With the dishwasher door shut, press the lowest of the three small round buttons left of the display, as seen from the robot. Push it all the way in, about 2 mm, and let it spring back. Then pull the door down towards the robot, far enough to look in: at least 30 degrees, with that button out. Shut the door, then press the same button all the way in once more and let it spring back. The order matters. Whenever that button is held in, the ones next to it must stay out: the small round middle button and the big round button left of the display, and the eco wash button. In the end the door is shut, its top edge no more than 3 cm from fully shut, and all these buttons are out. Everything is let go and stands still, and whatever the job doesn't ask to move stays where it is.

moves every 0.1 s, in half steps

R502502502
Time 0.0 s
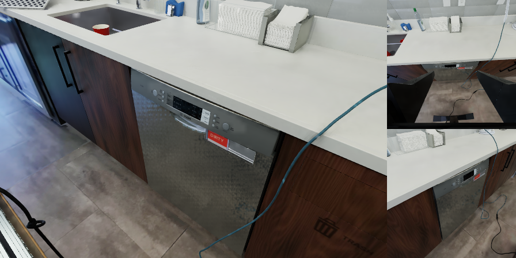C539 R465507360550565557574501433086

R508508512502502502500
R514514526506506506500
R523522538508508508500
R531532548510510510500
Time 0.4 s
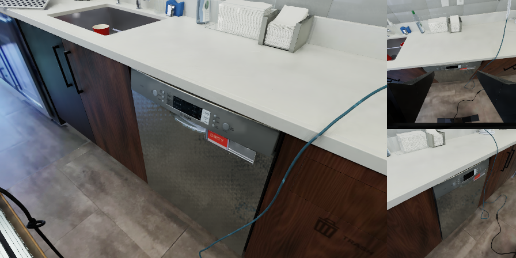C539 R468511365550564558572507431086

R537542559512512512500
R539550565516516512500
R539558571518518514500
R539570577520518516500
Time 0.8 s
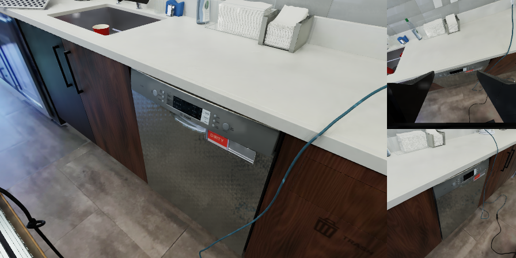C539 R475522379551562559562521424086

R537578579520518520500
R533588580522520520500
R529594578524522520500
R523604576526522522500
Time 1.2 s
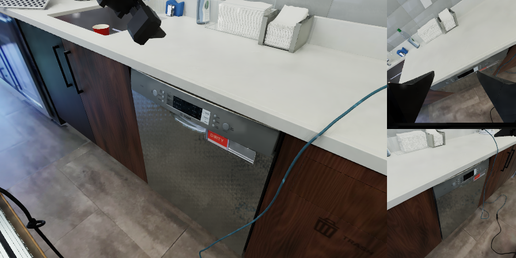C539 R481541394552560561546540421086

R517610572526522524500
R509614566526522524500
R503616558526522524500
R499616550528522526500
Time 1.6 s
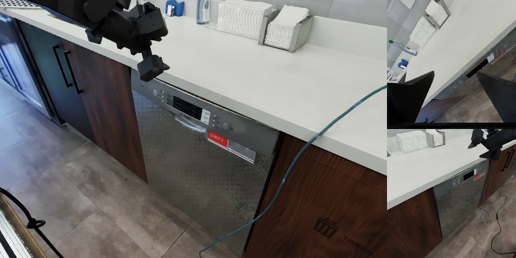C539 R483564406553557563525560424086

R491612542528522526500
R482614530526520526500
R480608520526520524500
R476606514526518524500
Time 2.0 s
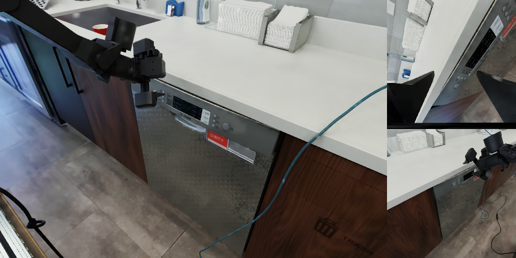C539 R479587411553555565503575434086

R476598506526518524500
R474590498524518522500
R472580494522516520500
R472572490520514520500
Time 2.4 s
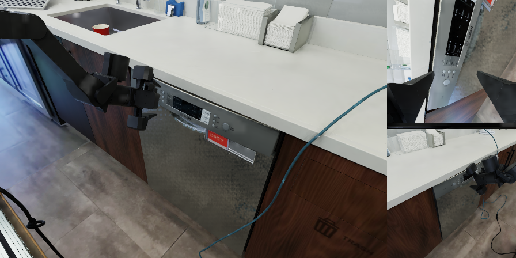C539 R473604411554551567484584448086

R474562488518512518500
R478552484516512516500
R480544484512510514500
R482534488510506512500
